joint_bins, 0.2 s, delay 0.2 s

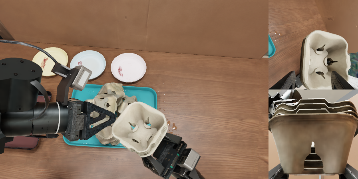R joints 27 48 6 83 -27 19, 171 -76 376, 38 71 59, 86 -51 5, 59. L joints -34 74 109 -73 30 -34, 191 21 456, 28 -81 -52, -39 -59 70, 43. Camera 51 -42 847, 47 2 -88, 7 -100 2

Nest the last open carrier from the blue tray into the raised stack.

130 112 133 116 123 137 144 113 128 142 117 114 113 117
